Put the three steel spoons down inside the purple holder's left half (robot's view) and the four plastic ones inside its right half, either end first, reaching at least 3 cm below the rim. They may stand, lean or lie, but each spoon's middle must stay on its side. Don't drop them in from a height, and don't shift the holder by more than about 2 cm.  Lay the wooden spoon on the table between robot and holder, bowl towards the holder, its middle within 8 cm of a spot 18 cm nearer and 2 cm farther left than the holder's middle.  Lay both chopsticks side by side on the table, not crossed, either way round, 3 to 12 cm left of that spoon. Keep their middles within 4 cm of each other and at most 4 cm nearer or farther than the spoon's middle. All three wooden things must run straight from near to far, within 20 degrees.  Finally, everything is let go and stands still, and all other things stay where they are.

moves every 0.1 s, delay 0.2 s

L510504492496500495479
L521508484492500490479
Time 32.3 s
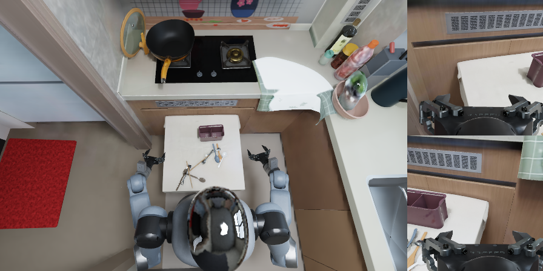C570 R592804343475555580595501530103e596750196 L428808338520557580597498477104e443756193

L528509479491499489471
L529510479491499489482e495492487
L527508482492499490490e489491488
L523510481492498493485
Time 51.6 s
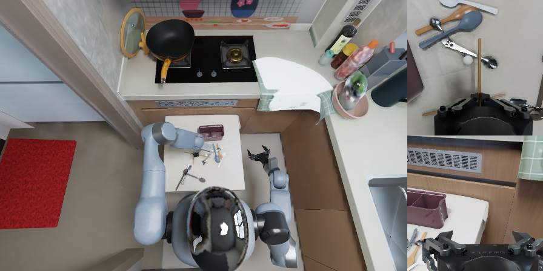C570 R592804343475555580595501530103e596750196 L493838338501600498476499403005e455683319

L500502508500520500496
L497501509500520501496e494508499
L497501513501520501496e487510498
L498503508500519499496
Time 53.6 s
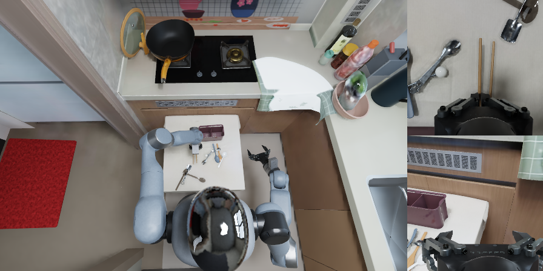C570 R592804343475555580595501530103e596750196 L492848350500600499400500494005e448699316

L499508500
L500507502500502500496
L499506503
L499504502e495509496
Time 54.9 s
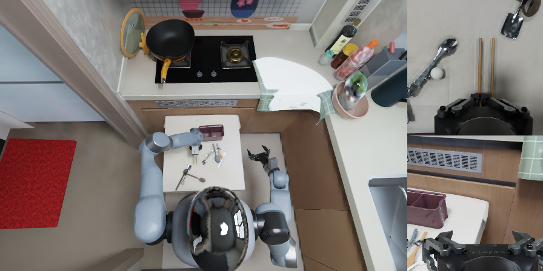C570 R592804343475555580595501530103e596750196 L492852350500600499400500497005e445707314

L500499500500500500514
L500499500500500500513
L498478493500502500511
L495457486501504501500e466473500
L492454474501506500500e457470496
L494463458499508498500
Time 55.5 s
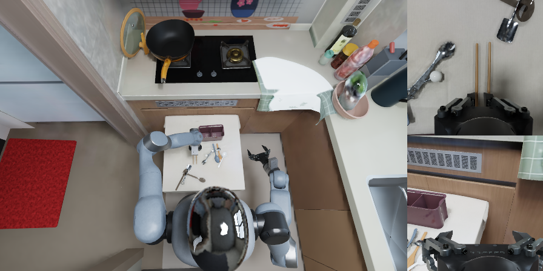C570 R592804343475555580595501530103e596750196 L490847349499600499400499498016e441704314

L491477454498508499507
L490485461500507500507
L489490463500506500505
L494493476499503500500
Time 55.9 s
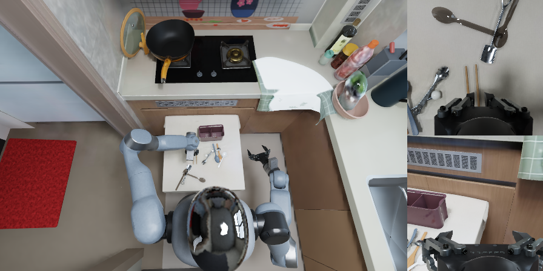C570 R592804343475555580595501530103e596750196 L486835335499600499400499507020e427694312

L494495478499504500500e485499493
L491496473500505499500e482500491
L488499462499506499500
L494499473499504500500
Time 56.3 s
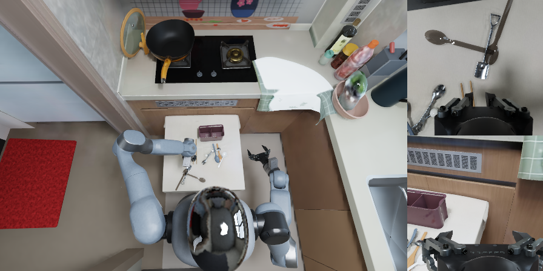C570 R592804343475555580595501530103e596750196 L482832325499600500401499514023e421691309

L495500477500506500506
L491502475501508500506
L489504468499508500505
L494503476499506499500e490504493
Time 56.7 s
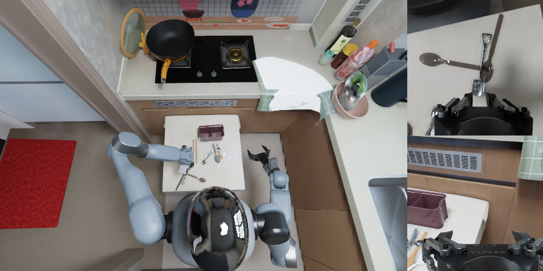C570 R592804343475555580595501530103e596750196 L479832314499600500403499522025e416691307

L496506482499504499500e492507494
L496509484499503500500
L496509486
L497507489500502500500
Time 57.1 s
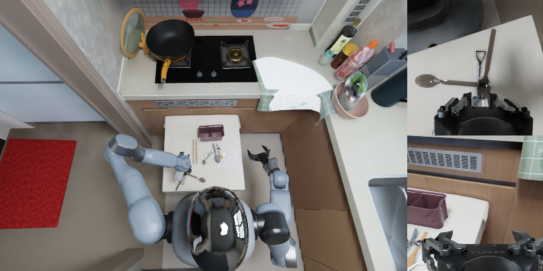C570 R592804343475555580595501530103e596750196 L476834306499600499405499530028e413692305

L498506491
L498505492
L498505492500501499500
L498504493
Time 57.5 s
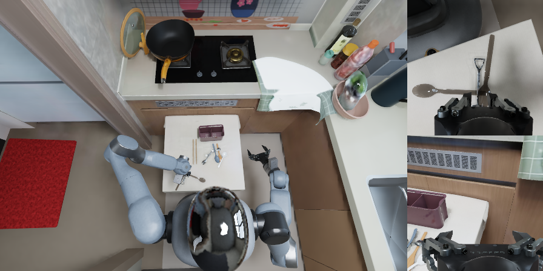C570 R592804343475555580595501530103e596750196 L474837302499600500405499532028e413694304

L498505492499501500500
L500503495
L500502497
hold
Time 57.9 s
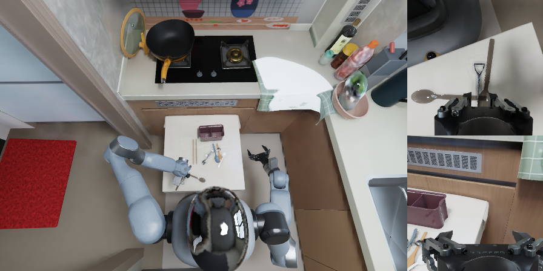C570 R592804343475555580595501530103e596750196 L474839300499600499406499534028e413696304

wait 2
L498514495500500500491
L496528490500500500491
L495529491499500500493
L497523497
